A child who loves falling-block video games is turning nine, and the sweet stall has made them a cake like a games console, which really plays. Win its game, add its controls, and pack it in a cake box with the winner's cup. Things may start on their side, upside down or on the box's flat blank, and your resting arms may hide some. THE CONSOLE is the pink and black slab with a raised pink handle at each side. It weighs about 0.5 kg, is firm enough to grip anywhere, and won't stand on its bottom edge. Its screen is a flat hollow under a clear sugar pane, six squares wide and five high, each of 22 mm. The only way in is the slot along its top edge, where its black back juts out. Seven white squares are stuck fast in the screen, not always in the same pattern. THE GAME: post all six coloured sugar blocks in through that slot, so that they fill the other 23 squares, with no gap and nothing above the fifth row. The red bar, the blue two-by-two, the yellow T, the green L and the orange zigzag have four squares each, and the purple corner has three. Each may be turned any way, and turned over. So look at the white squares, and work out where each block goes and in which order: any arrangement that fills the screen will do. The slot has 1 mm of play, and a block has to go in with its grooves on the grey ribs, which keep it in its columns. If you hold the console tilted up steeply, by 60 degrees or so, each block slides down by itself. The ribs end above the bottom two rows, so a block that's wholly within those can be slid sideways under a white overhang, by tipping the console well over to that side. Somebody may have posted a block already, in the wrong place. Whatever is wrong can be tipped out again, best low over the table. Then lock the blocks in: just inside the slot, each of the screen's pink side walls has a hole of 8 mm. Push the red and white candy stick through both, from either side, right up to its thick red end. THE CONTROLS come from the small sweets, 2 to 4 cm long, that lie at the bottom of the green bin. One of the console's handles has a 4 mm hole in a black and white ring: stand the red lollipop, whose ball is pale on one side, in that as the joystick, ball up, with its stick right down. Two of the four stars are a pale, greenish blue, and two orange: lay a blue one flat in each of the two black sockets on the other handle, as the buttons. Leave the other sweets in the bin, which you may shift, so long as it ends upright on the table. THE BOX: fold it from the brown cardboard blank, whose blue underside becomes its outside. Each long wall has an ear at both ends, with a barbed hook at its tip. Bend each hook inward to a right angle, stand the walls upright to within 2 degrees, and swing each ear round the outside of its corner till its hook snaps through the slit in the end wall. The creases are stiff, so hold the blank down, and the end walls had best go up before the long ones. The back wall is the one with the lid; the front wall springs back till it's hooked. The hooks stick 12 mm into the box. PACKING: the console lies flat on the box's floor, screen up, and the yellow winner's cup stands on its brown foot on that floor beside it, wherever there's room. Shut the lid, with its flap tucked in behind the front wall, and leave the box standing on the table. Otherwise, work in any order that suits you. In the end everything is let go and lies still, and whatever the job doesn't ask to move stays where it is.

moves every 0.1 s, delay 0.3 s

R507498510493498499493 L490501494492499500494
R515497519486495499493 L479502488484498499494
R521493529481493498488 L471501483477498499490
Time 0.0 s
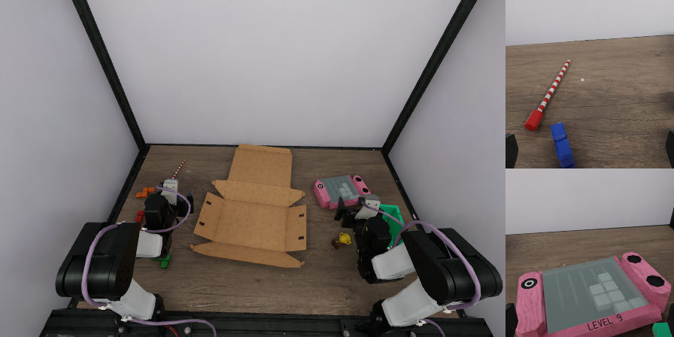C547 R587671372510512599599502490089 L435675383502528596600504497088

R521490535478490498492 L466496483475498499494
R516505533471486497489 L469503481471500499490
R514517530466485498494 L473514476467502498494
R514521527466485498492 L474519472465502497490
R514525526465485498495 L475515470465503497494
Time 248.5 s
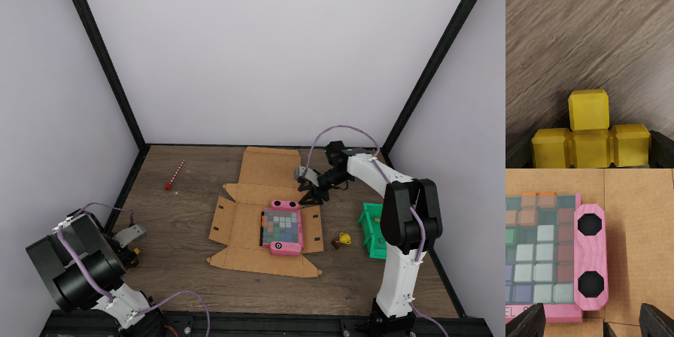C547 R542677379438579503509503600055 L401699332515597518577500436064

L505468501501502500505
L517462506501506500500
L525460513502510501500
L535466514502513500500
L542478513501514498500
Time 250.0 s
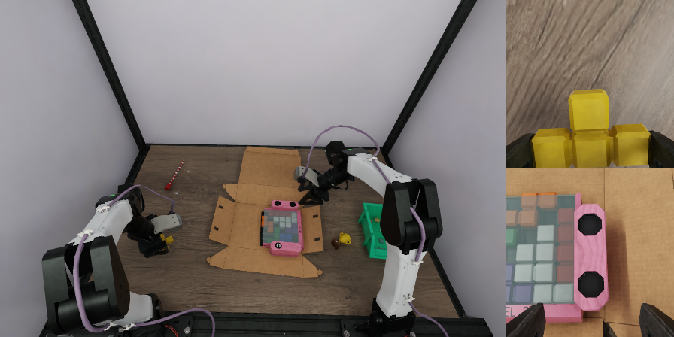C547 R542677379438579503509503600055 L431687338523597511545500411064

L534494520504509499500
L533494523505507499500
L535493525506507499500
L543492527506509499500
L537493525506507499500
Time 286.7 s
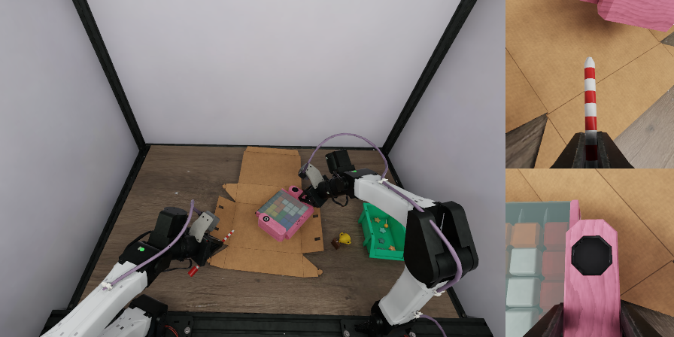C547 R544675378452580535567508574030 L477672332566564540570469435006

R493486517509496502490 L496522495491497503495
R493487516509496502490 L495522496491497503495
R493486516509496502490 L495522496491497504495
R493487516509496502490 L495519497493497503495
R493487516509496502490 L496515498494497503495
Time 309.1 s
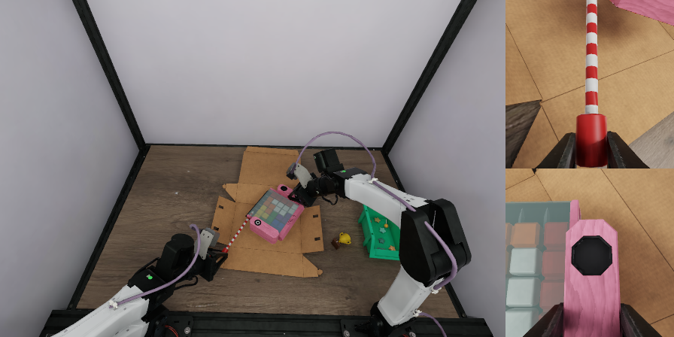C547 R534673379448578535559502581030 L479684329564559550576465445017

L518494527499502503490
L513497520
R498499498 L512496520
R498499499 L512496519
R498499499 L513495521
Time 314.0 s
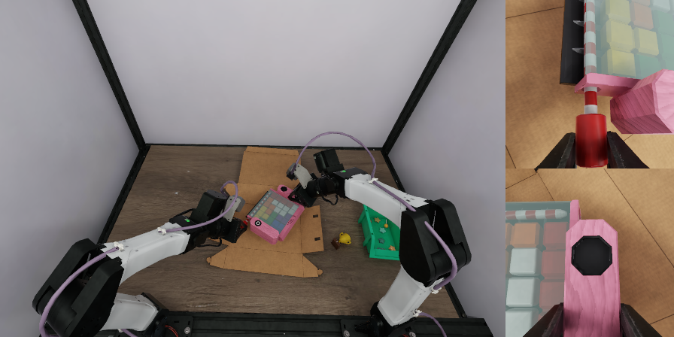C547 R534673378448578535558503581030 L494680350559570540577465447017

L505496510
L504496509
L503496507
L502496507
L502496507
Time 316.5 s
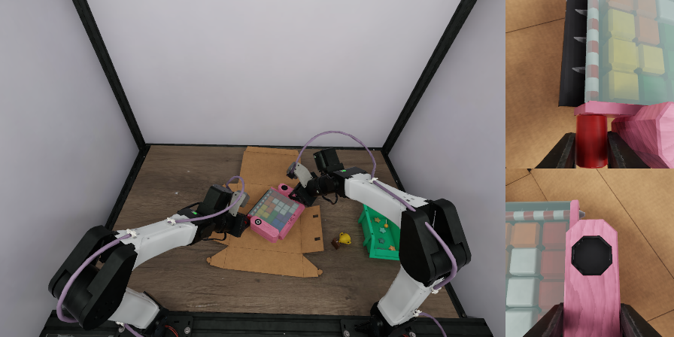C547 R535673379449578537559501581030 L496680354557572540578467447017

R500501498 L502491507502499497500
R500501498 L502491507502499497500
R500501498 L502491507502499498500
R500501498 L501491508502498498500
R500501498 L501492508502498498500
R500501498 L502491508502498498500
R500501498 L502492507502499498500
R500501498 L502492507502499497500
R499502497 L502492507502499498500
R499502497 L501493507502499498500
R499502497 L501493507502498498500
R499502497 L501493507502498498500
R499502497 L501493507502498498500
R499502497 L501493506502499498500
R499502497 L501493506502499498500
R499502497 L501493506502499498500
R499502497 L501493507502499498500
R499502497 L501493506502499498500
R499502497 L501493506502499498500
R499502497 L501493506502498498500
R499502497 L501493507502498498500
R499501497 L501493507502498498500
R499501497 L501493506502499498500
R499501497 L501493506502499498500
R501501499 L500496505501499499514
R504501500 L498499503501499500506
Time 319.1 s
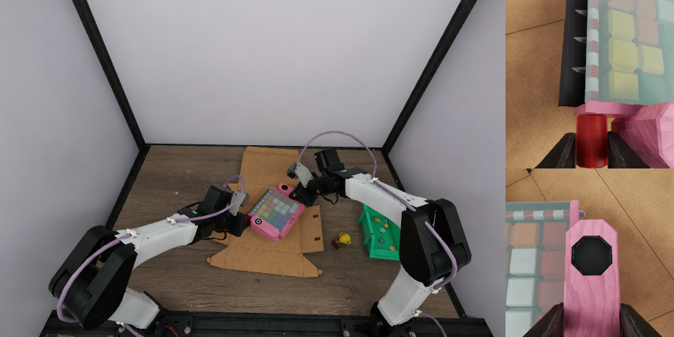C547 R535673379449578537559501581030 L496680354557572540578467447017

R504501500 L498498503
R507502503500502498490 L500498501
R506502503 L499498502
R506502503 L499498502
R506502503 L499498502
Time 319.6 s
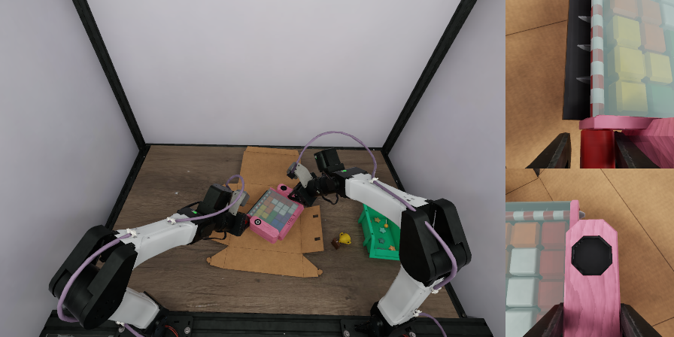C547 R534673379446577535558504581030 L496680355557572540578467447024

R506502503 L492494494
R506502503 L485490486
R506502503 L478484475
R506502503501501496490 L473481466
R509504505502502495490 L473487463
R510504506502503494490 L465495471494503507500
R509503506503503494490 L457503479489504513500
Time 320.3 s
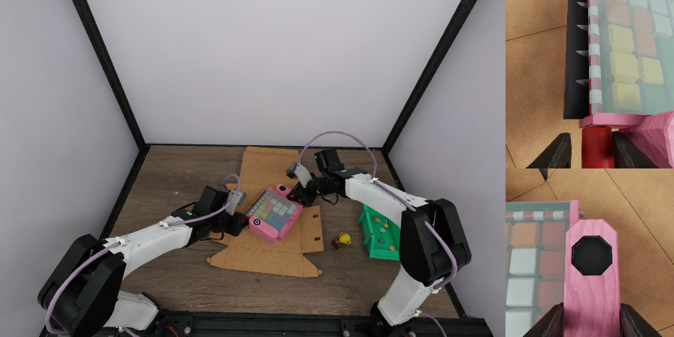C547 R533672378444576533557507582030 L494675353558569543578467447023

R510503506503503494490 L460508485488505514500
R510503507503503494490 L465504495489509516500
R510503506503503494490 L469506502488512517500
R510503506503503494490 L471509505488512516500
R507504502502508494490 L468509507487512517505
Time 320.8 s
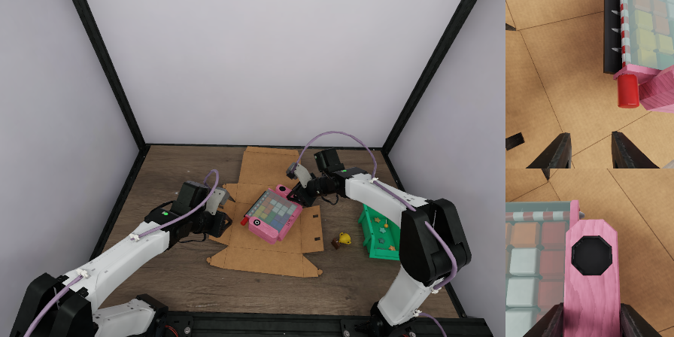C547 R533672377443576532556507582030 L480669349551574543582472451023

R505504498502513494490 L468508505487513517505
R505504497502515494490 L471505504489512515500
R506499498505519493490 L467506506489512517500
R508490503508522493490 L464506505487512518500
R511485509511523494490 L467504505488511517500
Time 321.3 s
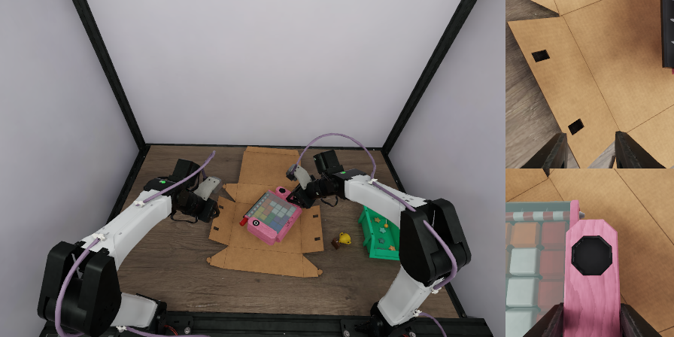C547 R532675375444577531559511580030 L469669358538587531583482448028

R512484511511525494490 L464505508487510517500
R513486512511526493490 L462506505486510518500
R513487513511525493490 L465504503487509517500
R513487511512527493490 L465504504487509517500
R513486511512529493490 L465504501486509517500
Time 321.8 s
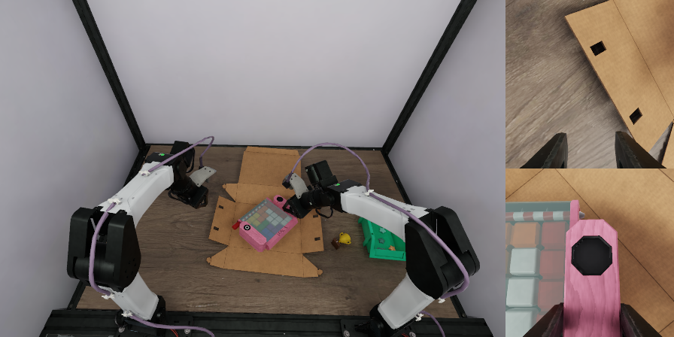C547 R530677368451580534571513570030 L458670367523595520581493442028

R513484510513532493490 L474502496488508513500
R512482511514533494490 L482502490490506508500
R514481511515535494490 L491502482491505504500
R516480512515536493490 L496500482493504502500
R518479512515537493490 L497499486494503501500
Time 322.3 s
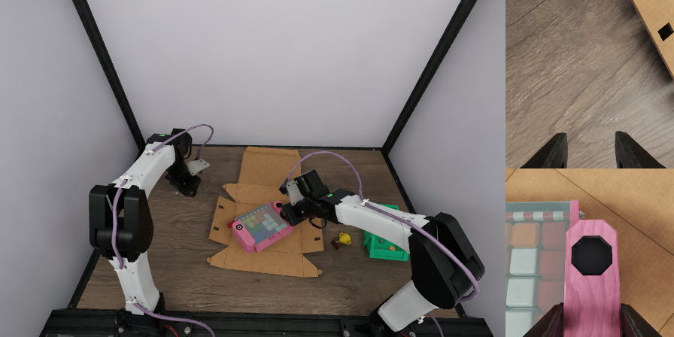C547 R528680363462583540584512553030 L447671376506599512578503438028

R519479512515537493490 L498499487495503500500
R519479512516538493490 L498499488495502500500
R517479514517538493490 L498499488496502500500
R516484518518535493490 L498499488496502500500
R514488523518531493490 L498499488496502500500
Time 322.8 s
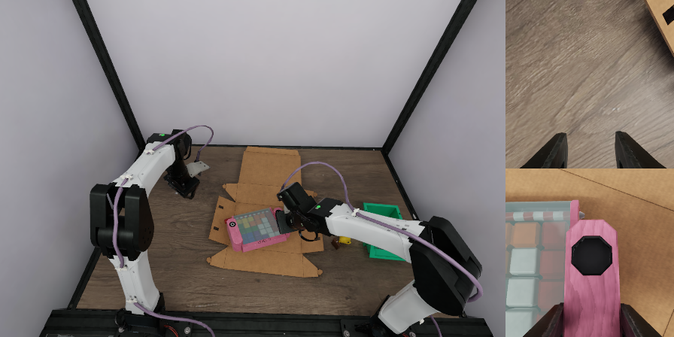C547 R526682356478586546596509528030 L446671375504599509577503436028

R515490527519527493490 L498499487495502500500
R515486529520522492490 L498499487495502500500
R514482531521517492490 L498499487495502500500
R513481532522513492490 L498499488495502500500
R514484533521511491490 L498499488495502500500
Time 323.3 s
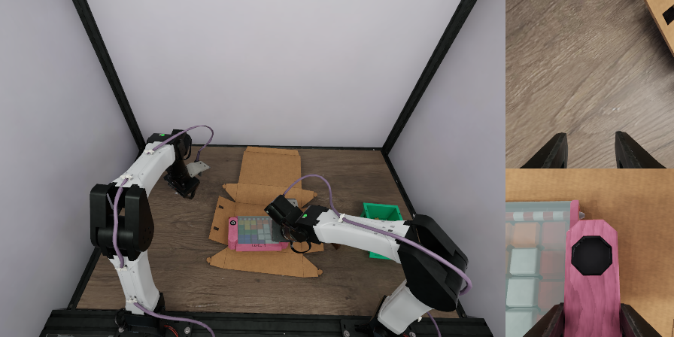C547 R526687350493589546600507502030 L446671375504599509577503436028

R514486533521510491490 L498499490496502500500
R515489532520509490490 L499499491497502500500
R516491530520509490490 L499499492
R516491529519508490490 L499499493
R517490528519508489490 L498499493
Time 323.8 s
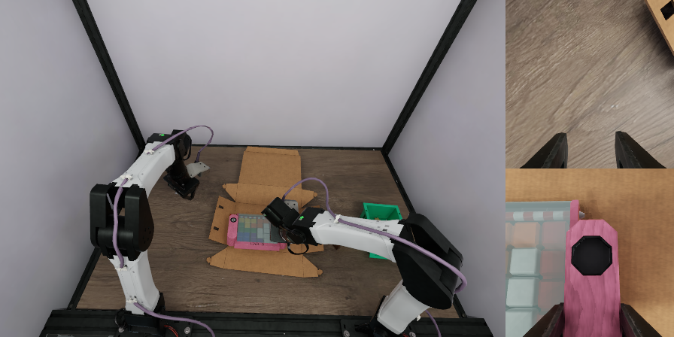C547 R525688350495588548600508497030 L446671374504600508577502436028

R518490526518508489490 L498499493
R519490526518508489490 L499499493
R520489525517508489490 L499499492
R519489525517508489490 L499499492
R519489525517508489490 L499499492
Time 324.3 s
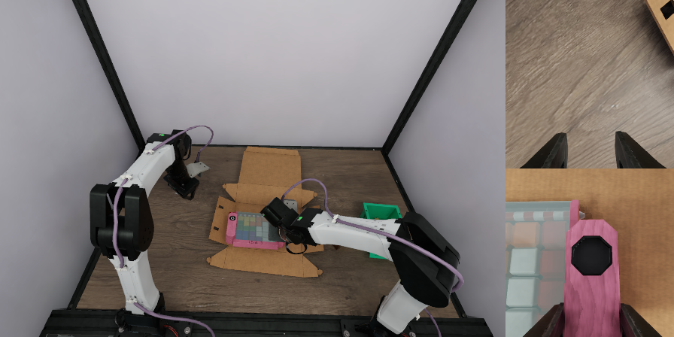C547 R525688352494587549599509496030 L445671374504600508576502436028

R519489525517507489490 L499499492
R519489525517508489490 L499499493
R519489525517507489490 L499499493
R519489524517507488490 L499499495
R519489525517507489490 L499498496
R519489524517507488490 L499498496
R519489525517508488490 L499498497
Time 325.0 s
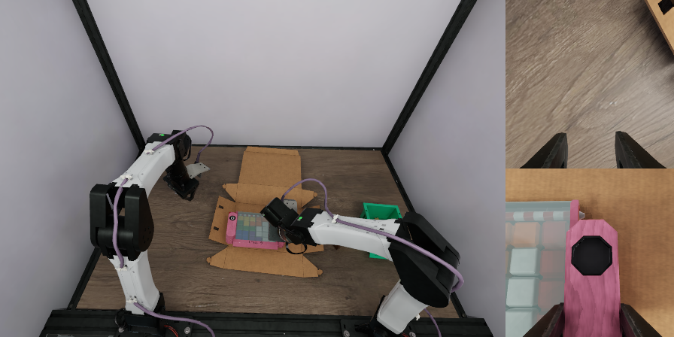C547 R525688352494587550599509496030 L445671373504600507576501435028

R519489524517507489490 L499498497
R520489525517508489490 L500498497
R520489525517508489490 L500498497
R519490525517507488490 L500498497
R519489524517507488490 L500498497
R519489524517507489490 L500498497
R519489525517508489490 L500498498
R520489525517508489490 L500498498
R519489525517507488490
R519489525517507488490
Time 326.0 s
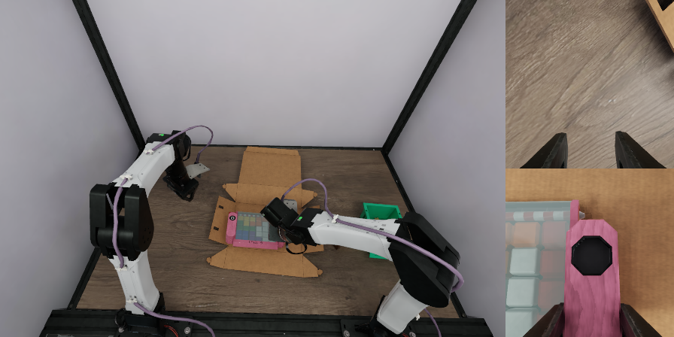C547 R525688352494587550599509496030 L445671372504600506576501435028

R519489524517507489490
R519489525517507489490
R519489525517507489490
R519489525517507488490
R519489524517507488490
R519490524517507488490
R519489524517507489490
R520489525517508489490
R519489525517508489490
R519489525517507488490
R519489524517507488490
R519489525517507488490
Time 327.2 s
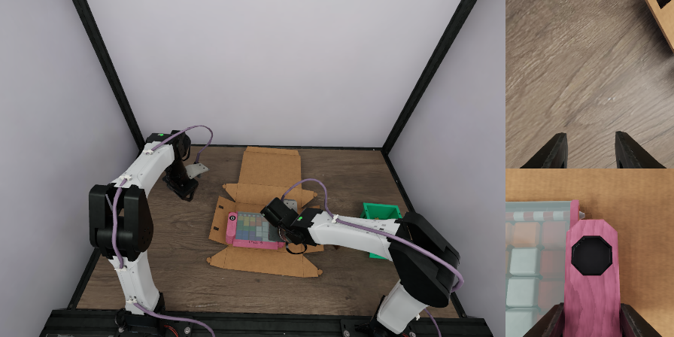C547 R525688352494587550599509496030 L445671372504600506576501435028

R519489525517507488490
R520489525517508489490
R519489525517508489490
R519489525517507488490
R519489525517507488490
R519490525517507488490
R519489525517508489490
R519484525517507488490
R519478525517508489490
R519473525517508489490
R519468525517507488490
R519468525517507488490
R519469525518507489490
R517469526518507490490
R517470527519507490490
R517470527519507491490
R516470527519507491490
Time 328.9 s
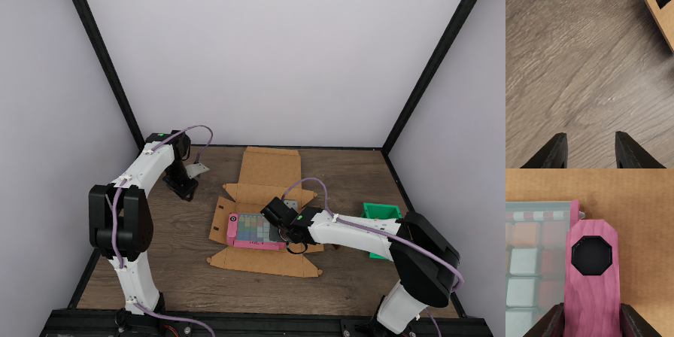C547 R525688351496587548600507496030 L445671372504600506576501435028

R516470527519507491490
R516470527519507491490
R516470527519507491490
R516470527519507491490
R516470527519507491490
R515471527519507491490
R515473525518507492490
R515475523517506492490
R515477522516506492490
R515477521516506492490
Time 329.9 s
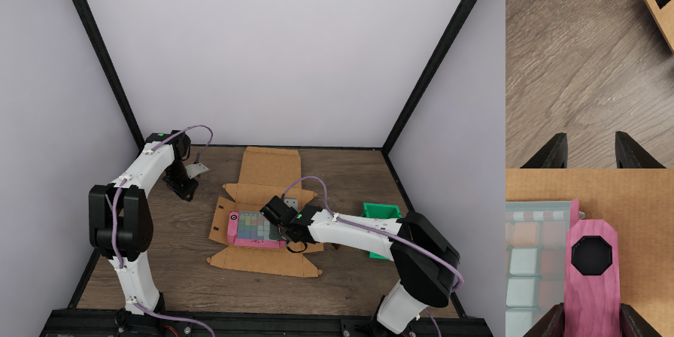C547 R526686352497587550600506495030 L445671372504600506576501435028

R515477521516506492490
R515477522516506492490
R515477522516506493490
R514477522516506493490
R514477522516506493490
R514477522516506493490
R514477522516506493490
R513477521516506493490
R513478521516506493490
R513478521516506493490
R513480520515506493490
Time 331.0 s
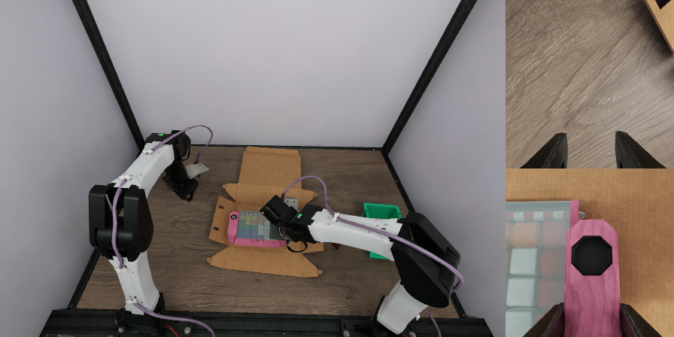C547 R526686352498586550600505495030 L445671372504600506576501435028

R513482520515506493490
R513482520514506493490
R513482520514506493490
R513482520514506493490
R513482519514506493490
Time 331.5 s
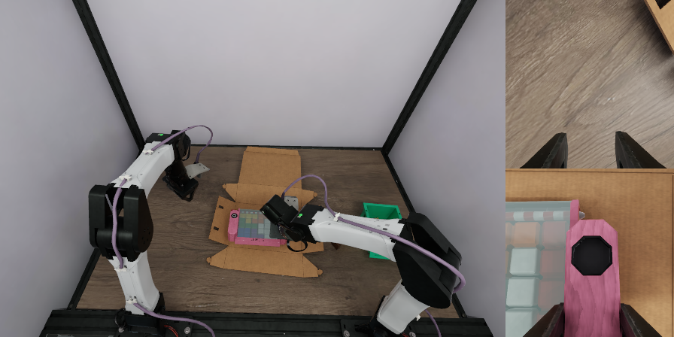C547 R526685353498586552600505495030 L445671372504600506576501435028

R513483519514506493490
R514483519514506493490
R514483519514506493490
R514483519514506493490
R513483518514506493490
R513483518514506493490
R513484518513506494490
R512484518513506494490
R512484517513506495490
R511485516512506495490
R512485517512506495490
R512485517512506494490
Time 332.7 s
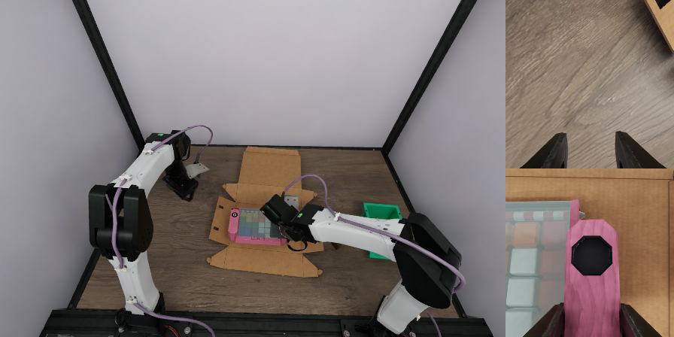C547 R526684354499585553600504495030 L445671372504600506576501435028

R511485516512506494490
R511485516512506494490
R511485516512506494490
R512486517512506494490
R513486516512506494490
R513486516512506494490
R512487516512506494490
R512487516512506494490
R513487516512506494490
R513487516512506494490
R513487516512506494490
R512487516512506494490
R512487516512506494490
R512487515511506494490
R511487515511505495490
R511488514511505495490
R511488514511505495490
R510488514510505495490
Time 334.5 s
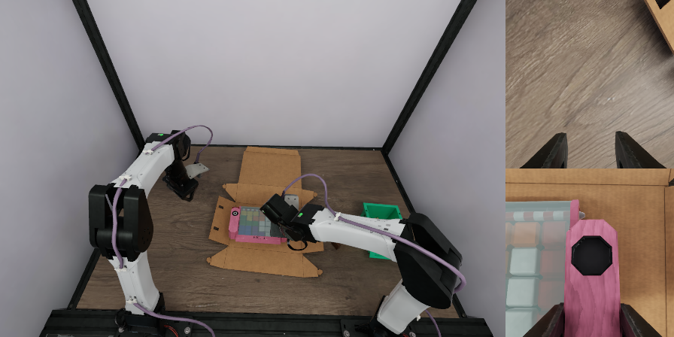C547 R527684354500584554600503494030 L445671372504600506576501435028

R511488514510505495490
R510489514510505495490
R510489513510505495490
R512493515513507493490
R514496517515508492490
R515497518515508492490
R515501517514508491490
R516507514513508491490
R518511512512508490490
R518516510510508489490
R519519508509507489490
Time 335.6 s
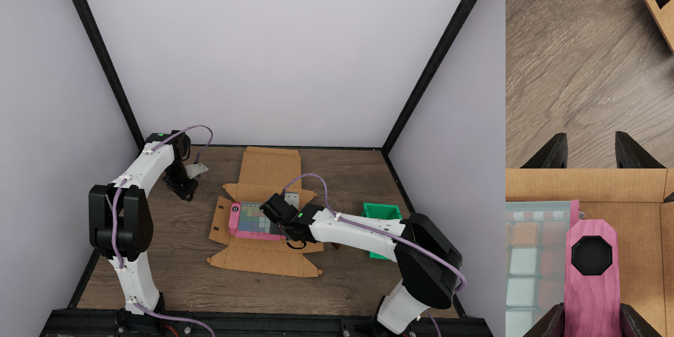C547 R527681357501580559600504493030 L445671372504600506576501435028

R518519508508507489490
R518516507508507490490
R518513508508507490490
R517510508508507491490
R518510508508507491490
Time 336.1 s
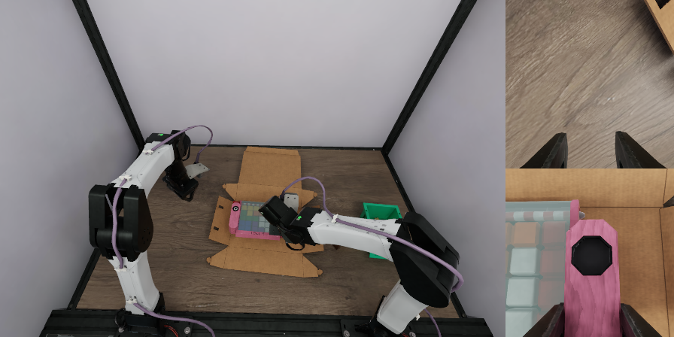C547 R527683357502579562600503492030 L445671372504600506576501435028

R519511507507507490490
R519511507507507490490
R519511506507507490490
R519511506507507490490
R520512506507507490490
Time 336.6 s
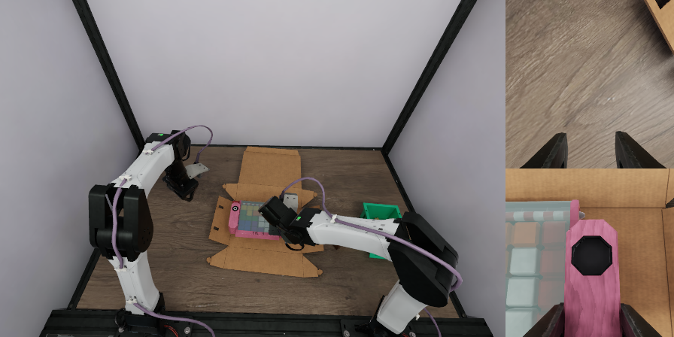C547 R526684358502578562600503492030 L445671372504600506576501435028

R521513506507507490490
R523514507507507490490
R524514508507508490490
R524514509507508490490
R522513508507507491490
R521512508507507491490
R522511508507507490490
R521510508507507490490
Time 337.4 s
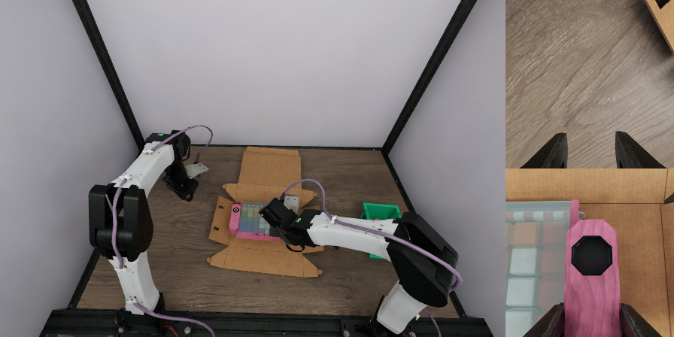C547 R527685357502578562600503492030 L445671372504600506576501435028

R521510508507507490490
R521510508507507490490
R521510508507507490490
R521510508507507490490
R521509508507507490490
R519504507506506492490
R514498508506505494490
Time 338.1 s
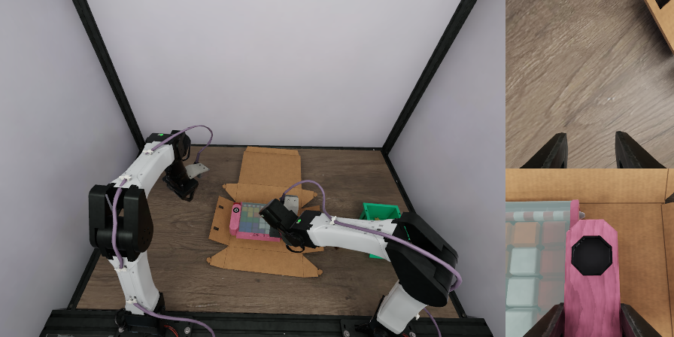C547 R527686357503578563600503492030 L445671372504600506576501435028

R511493508506504496490
R511493507506504495490
R511493507506504495490
R511493506506504495490
R510494506505504495490
